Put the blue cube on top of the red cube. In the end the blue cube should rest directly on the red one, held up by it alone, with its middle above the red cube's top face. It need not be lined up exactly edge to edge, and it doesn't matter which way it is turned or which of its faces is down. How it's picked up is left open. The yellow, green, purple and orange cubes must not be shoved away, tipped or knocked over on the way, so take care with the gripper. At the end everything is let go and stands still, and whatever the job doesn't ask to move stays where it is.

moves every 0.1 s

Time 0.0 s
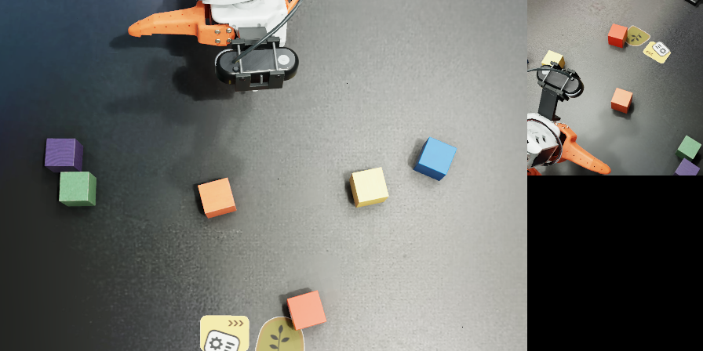C578 R493665310495586450599509506115

R503498496500496500460
R508496492499493500460
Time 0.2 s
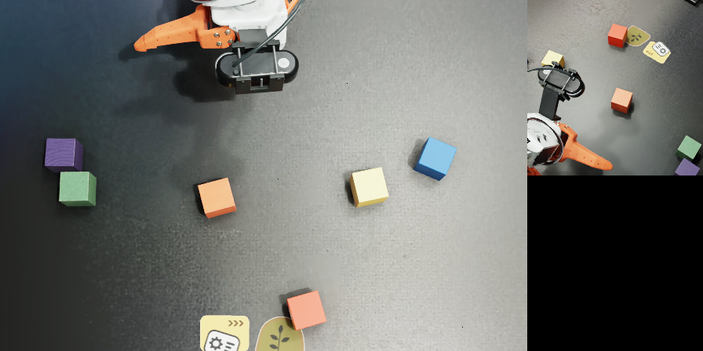C578 R493666309496587451599509508095

R515496486499487500460
R520495482499483501461
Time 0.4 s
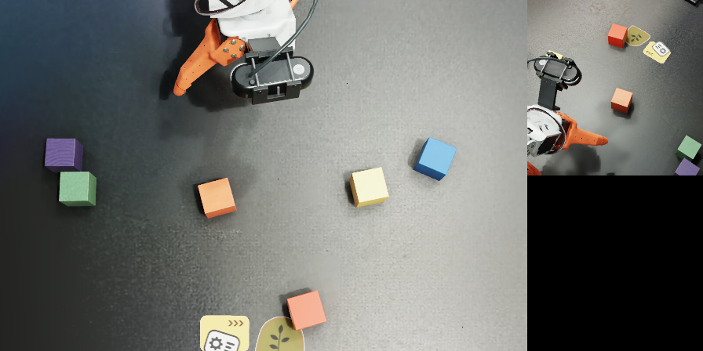C578 R496665306501587450598509518067

R523496483500481501474
R525497484500481501487
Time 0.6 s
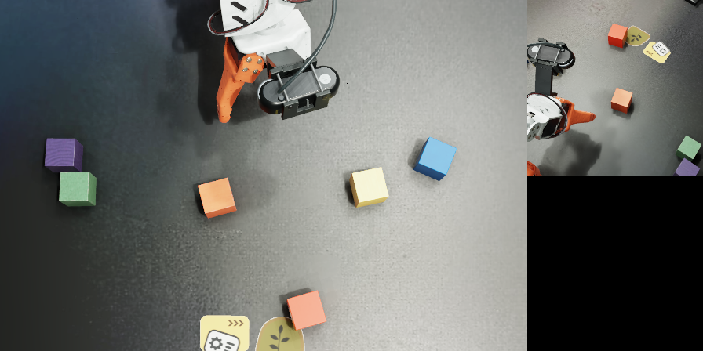C578 R501665303506587451595511531048

R528498487500481501500
R530498488499481501500
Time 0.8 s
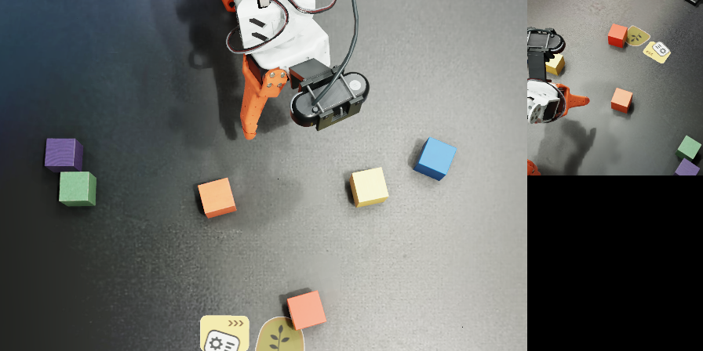C578 R506665300512587452589512543047

R531499490499481501500
R533499492499481501500
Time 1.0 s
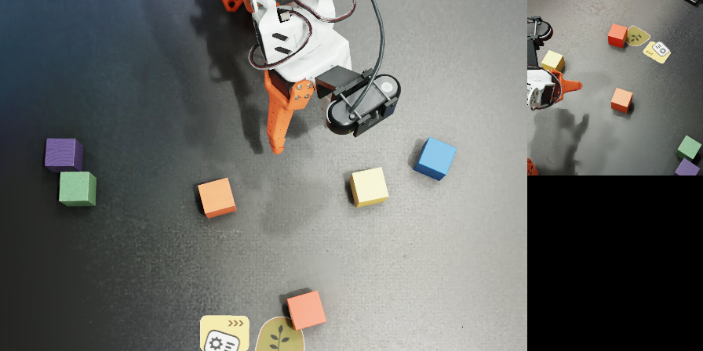C578 R512665298517587454583513555047

R535500494499481501500
R535501496499482501500
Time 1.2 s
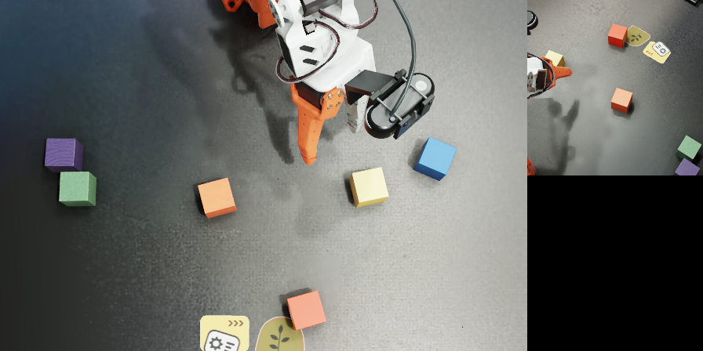C578 R519665296522587456574514565047

R533501499499484500500
R528501501499486500500
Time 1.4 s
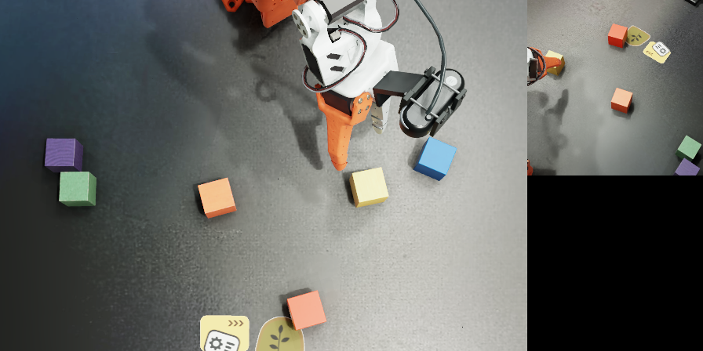C578 R525666296526587459567514573047

R523500502499488501500
R516499501499493500500
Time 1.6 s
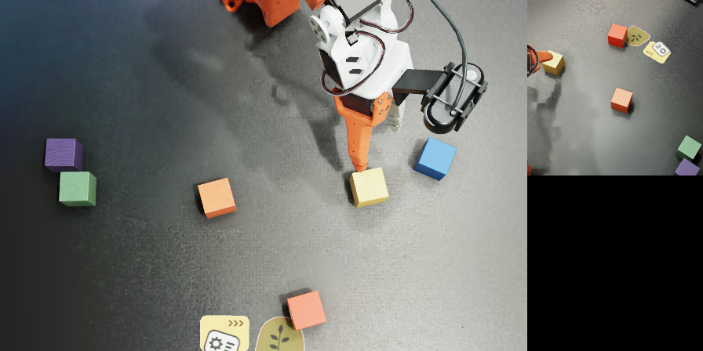C578 R528666297528587461561515577047

R514500501499494499500
R514500502499494500500
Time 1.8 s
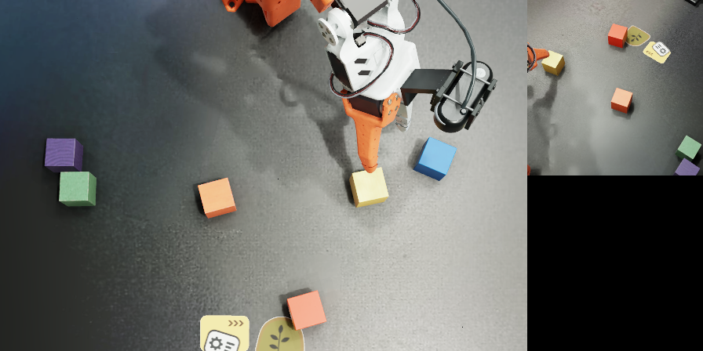C578 R530666297530587461560515579047

R513500502500494500500
R511501502500495500500
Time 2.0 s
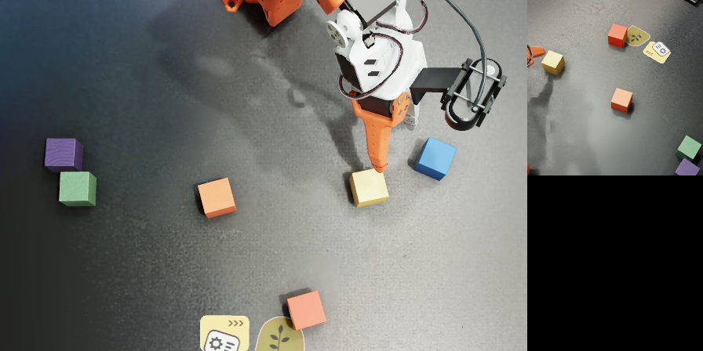C578 R532667297531588463556515582047

R511500502499496499500
R511500502499496499500
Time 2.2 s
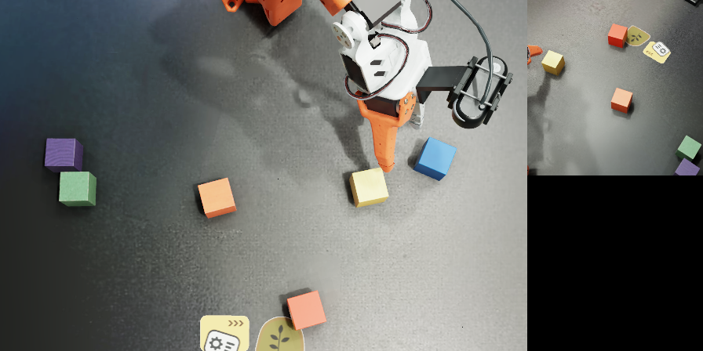C578 R534667297532587463554515583047

R510499502499496499500
R505499501500498500500
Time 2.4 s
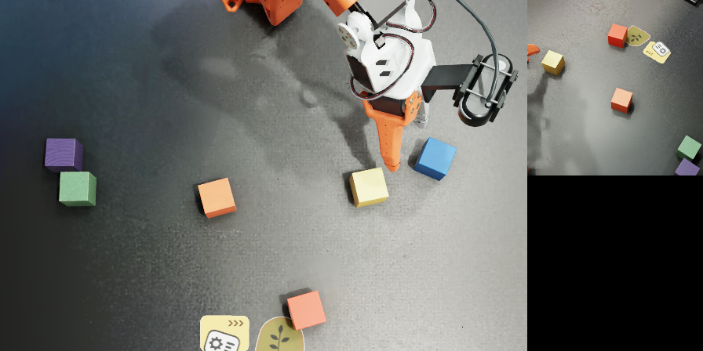C578 R535667297532587463553516584047

R501500501501500500500
hold
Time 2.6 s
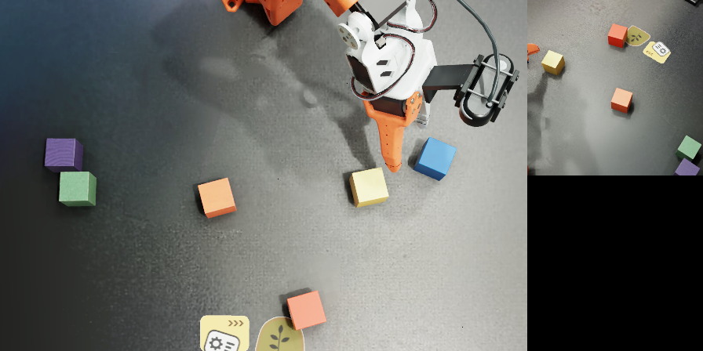C578 R535667297532587463553516584047

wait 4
R508502502500497499500
R514505504500495499500
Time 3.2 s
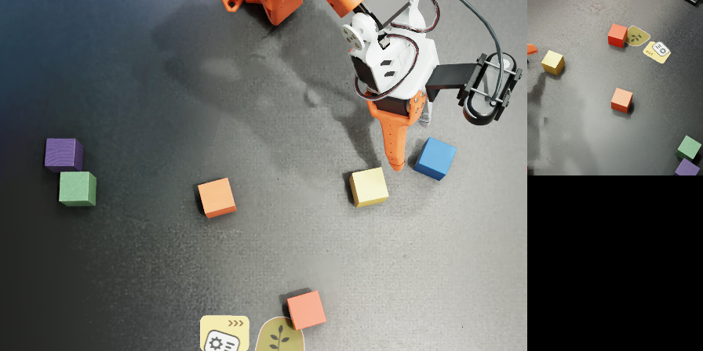C578 R536668298533588465550515585047

R515510500499495499500
R512512496
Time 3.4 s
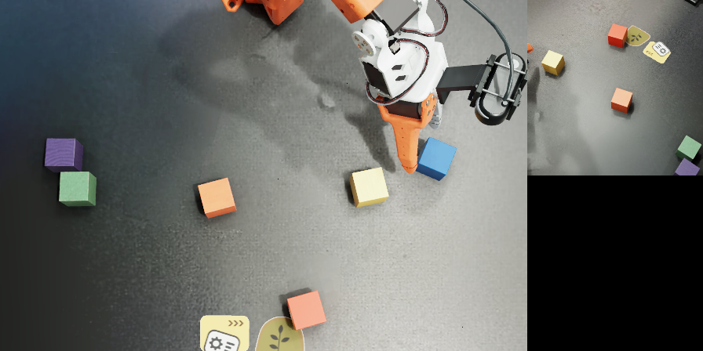C578 R539670298534587465548516586047

R508512497
R506508498
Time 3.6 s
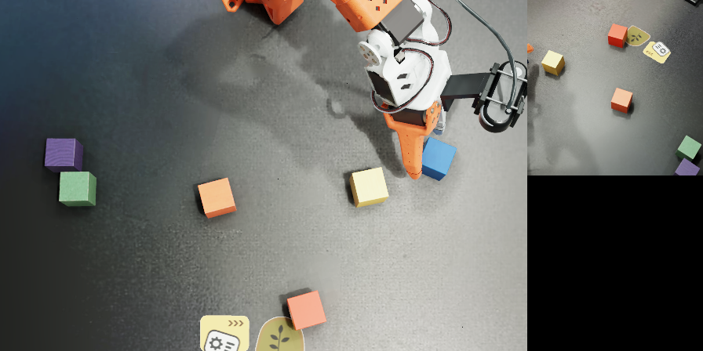C578 R540672297535587465547516587047

R504506497
R502505494
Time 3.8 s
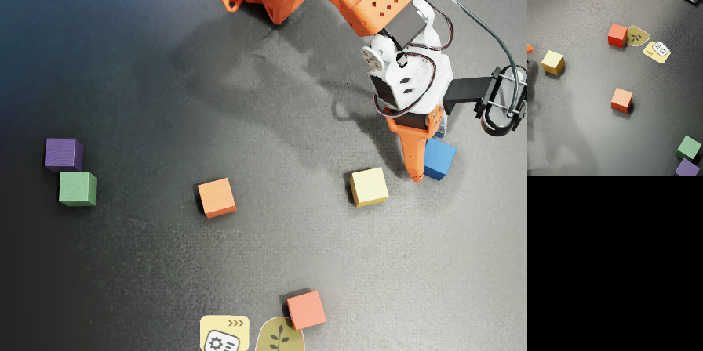C578 R541674297535587466547516587047

R501504494500502500500
R500504494
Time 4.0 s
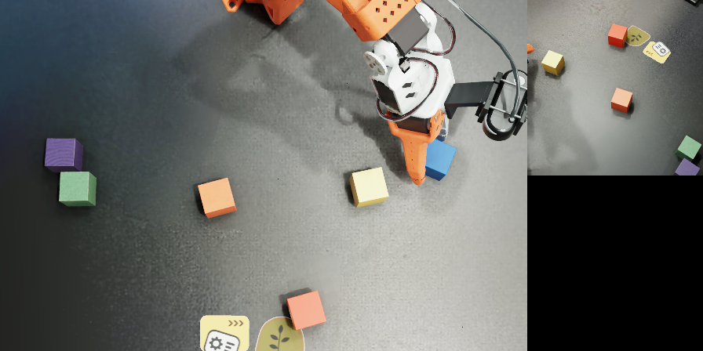C578 R541675296534588466547515587047

R501504494499502499500
R500503495
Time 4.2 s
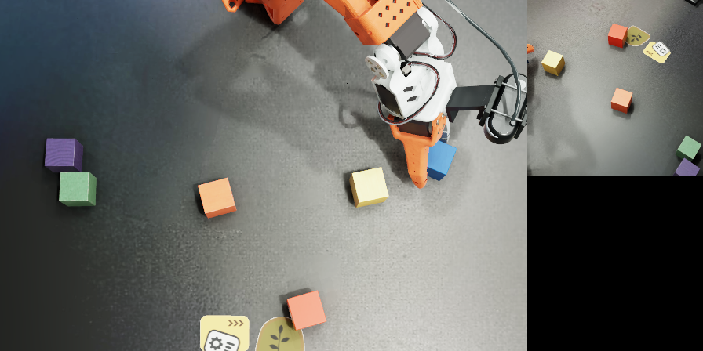C578 R542676296535587466547516587047

R499501498500501500500
R498500500
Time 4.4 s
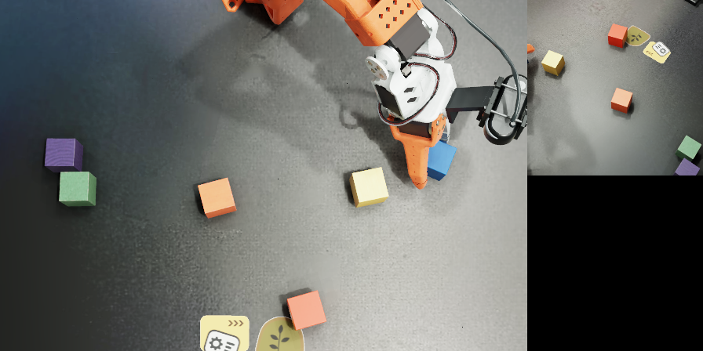C578 R542676296535587466547516587047

hold
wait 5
R500500499500500500460
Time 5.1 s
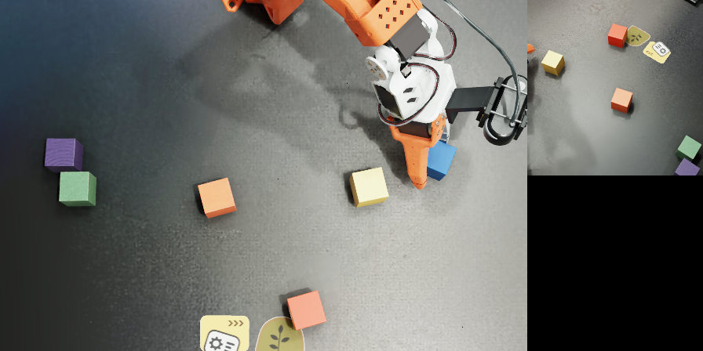C578 R542676296535587466547516587047

R500500499500500500460
R500500500500500500465
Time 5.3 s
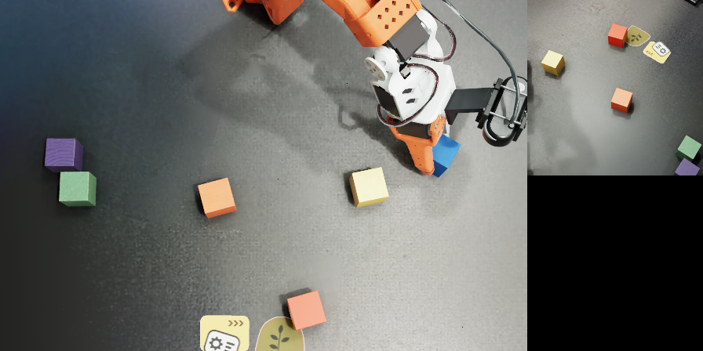C578 R542676295535587465548516586028

R500500500500500500472
R501499500500500500472
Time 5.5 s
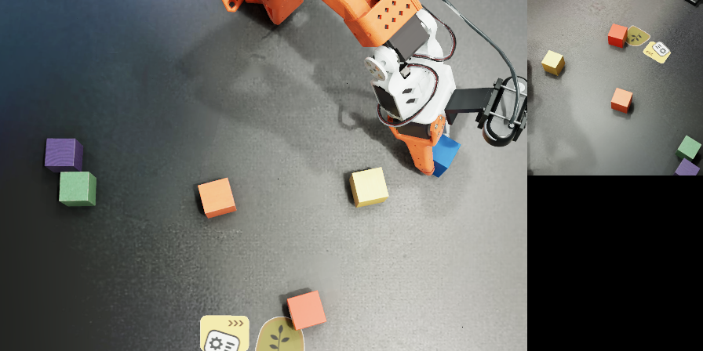C578 R542676295535587465548516586028

R501499500500500500472
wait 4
R500489500
R499479501
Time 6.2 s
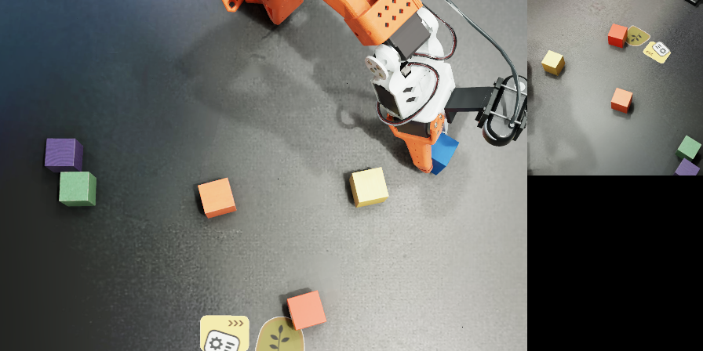C578 R541674296533588467547515587028

R493466490499506498490
R487458479498512498490
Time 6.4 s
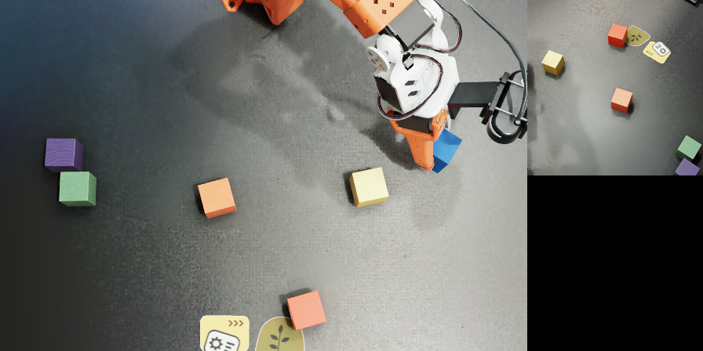C578 R539667293532588465552515584028

R482472470499515498490
R481489468499516499490
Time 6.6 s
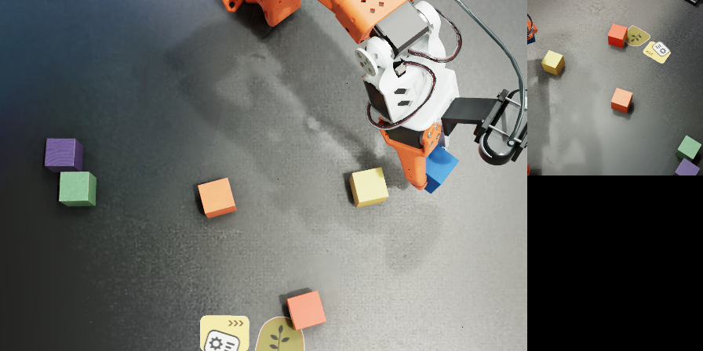C578 R536661287530587460561515578028

R483500475502513501490
R482500476501512500490
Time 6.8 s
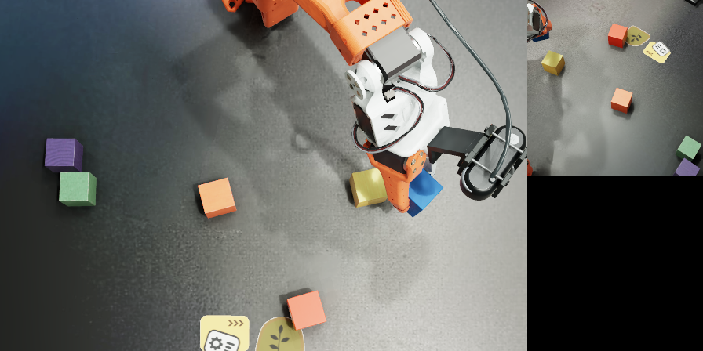C578 R532661282526587458568515572028

R479500473500514499490
R478501475501514499490
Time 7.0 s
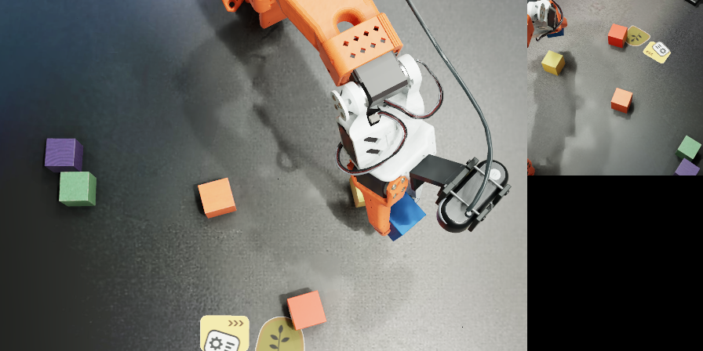C578 R529661277523587456573515567028

R477501477501513500490
R476502478501512500490
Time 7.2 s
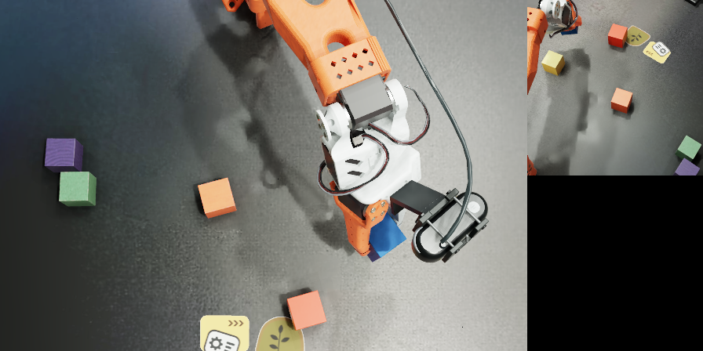C578 R523662271518587455580514558028

R477502480500512499490
R484501487500508499490
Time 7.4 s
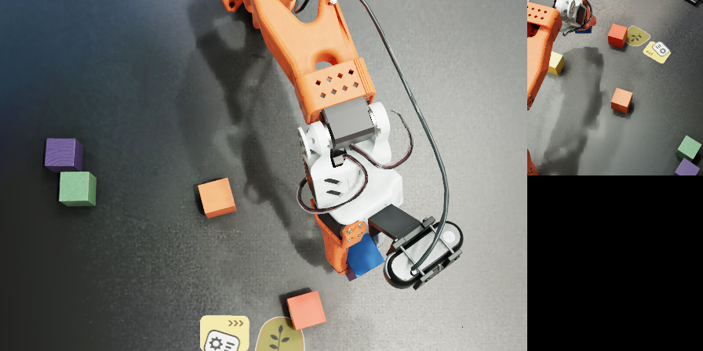C578 R519662268515587453584514552028

R487501490500506500490
R486501491501506500490
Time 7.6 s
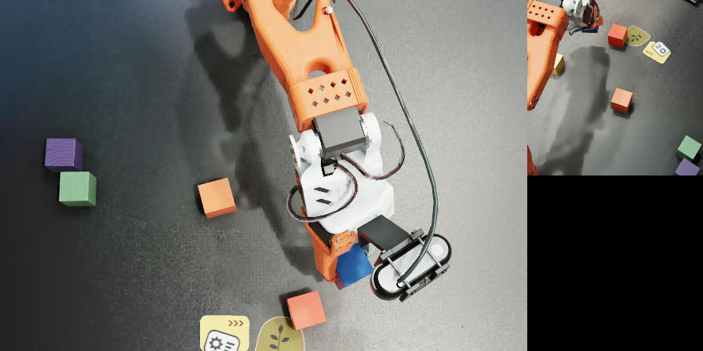C578 R517662266513587453586514549028

R486501492501506500490
R490501493500505500490
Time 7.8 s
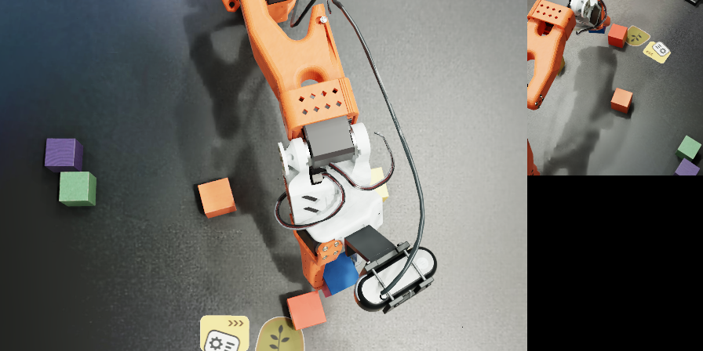C578 R514662264512587452588513546028

R492501495500504500490
R492501496500503500490
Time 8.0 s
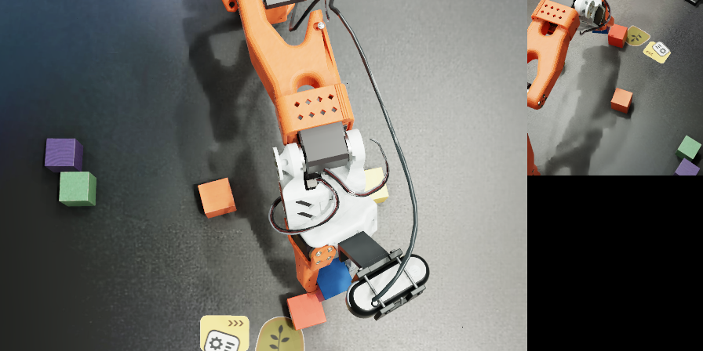C578 R513662263511587452589513544028

R492501496500503500490
R493501496501503500490
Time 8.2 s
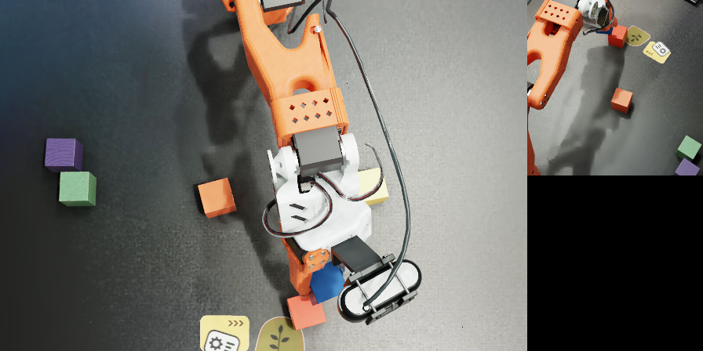C578 R512662262510587452590513542028

R497500498500502500490
R501499499499500500490
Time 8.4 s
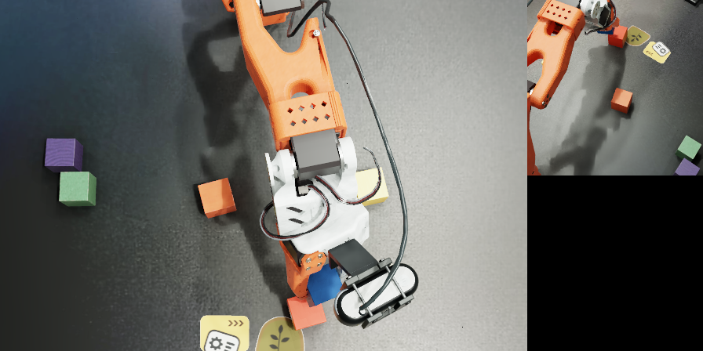C578 R511663262510587452590513542028

hold
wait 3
R496502495500501500490
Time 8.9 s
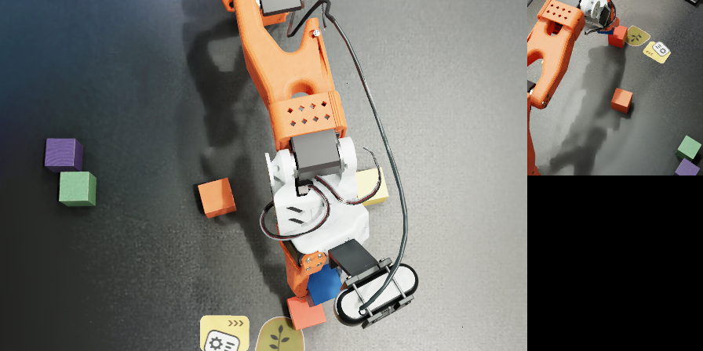C578 R512663262510587452590513542028

R492505490501503500490
R492503493501503500490
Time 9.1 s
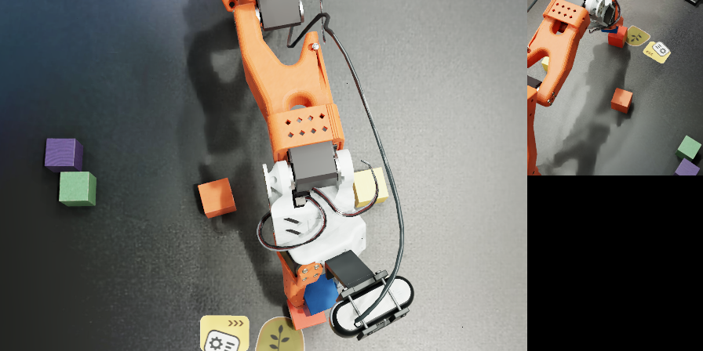C578 R510663260509587452591513540028

R495504494499502500490
R496506493
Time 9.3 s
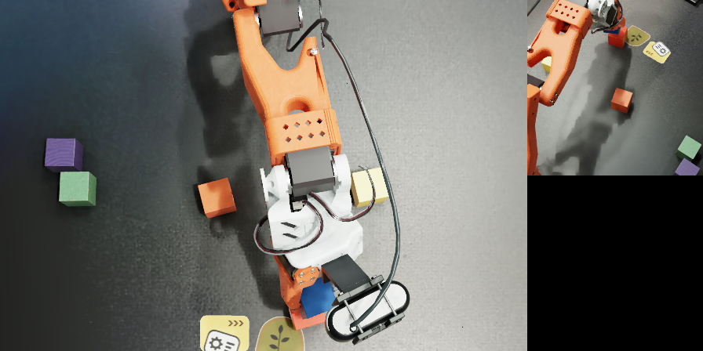C578 R510665259508588453591513540028

R495508493499502500490
R495505493
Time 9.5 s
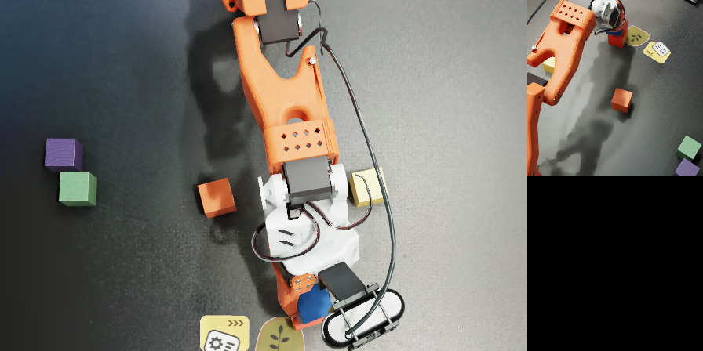C578 R509666258508587452591513539028

R497503496
R498503498
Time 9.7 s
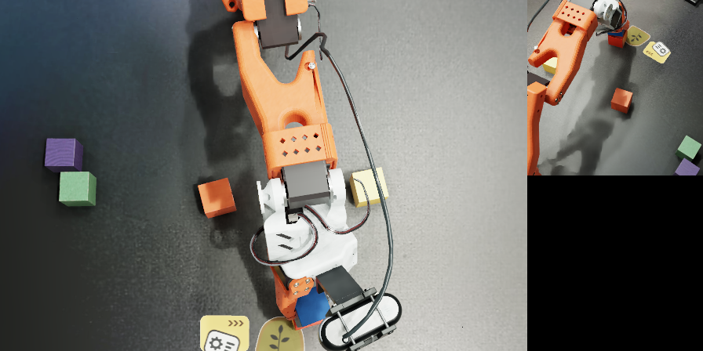C578 R509667258508587452591513538028

R500504499
R500506501
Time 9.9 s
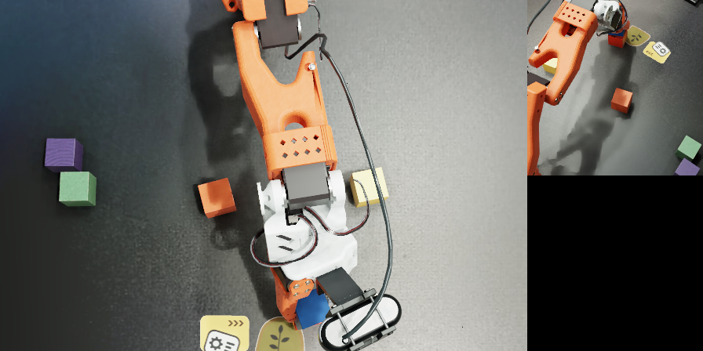C578 R509668257508587451591513538028

R500506502
R500503501501500500490
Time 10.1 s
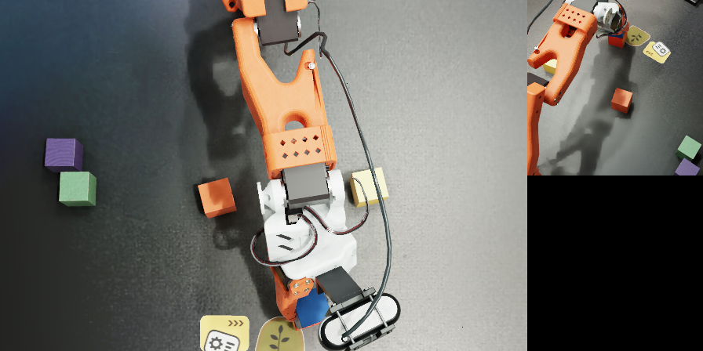C578 R509669257508587451591513538028

R500503501
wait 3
R500501500501500500517
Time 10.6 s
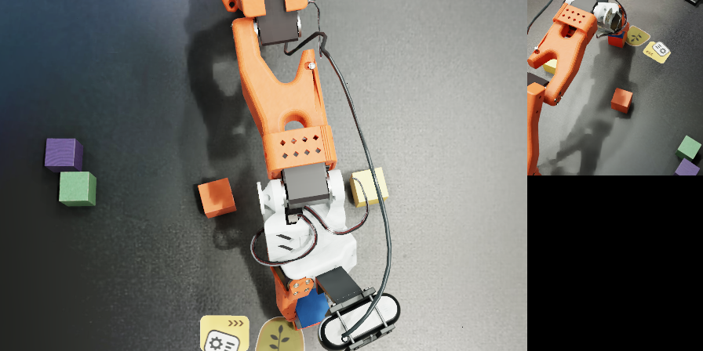C578 R509669257508587451591513538028

R500499500500500500517
R500501500500500500515
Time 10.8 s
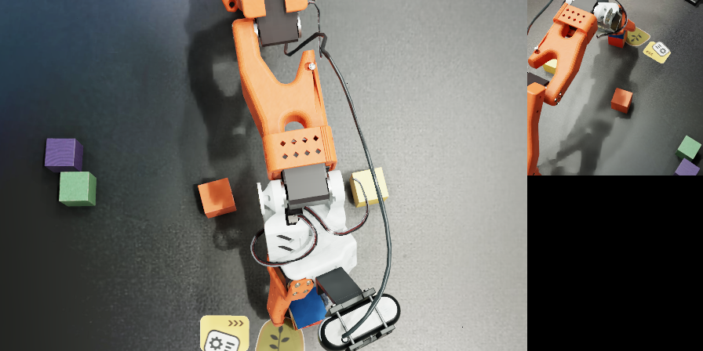C578 R509669257508587451591513538042

hold
hold
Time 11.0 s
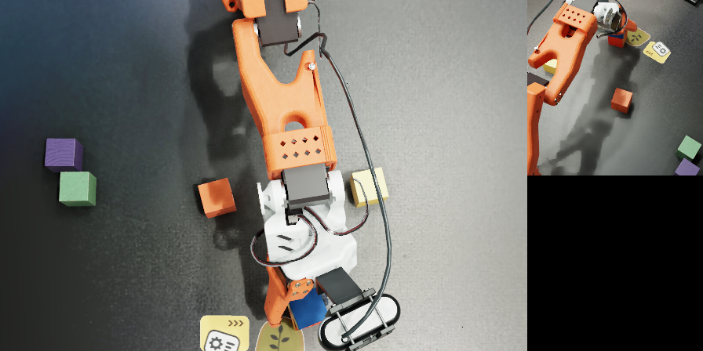C578 R509669257508587451592513538044

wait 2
R503497502499499500500
R506494504499498500500
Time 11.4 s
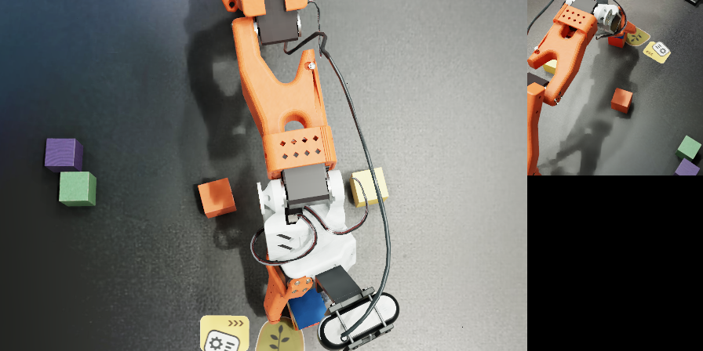C578 R509669258508588452592513538044

R504487509
R501482512500499500500
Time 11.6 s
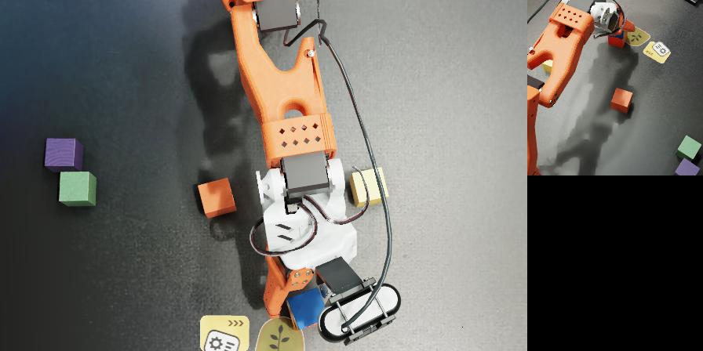C578 R509665260508587451592513538044

R500478517497499500500
R499477521495499499500
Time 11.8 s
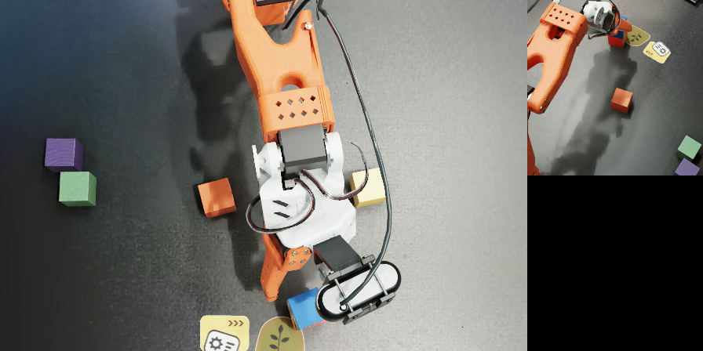C578 R508661264508586450592513538044

R499484516494499499500
R500494510496499500500
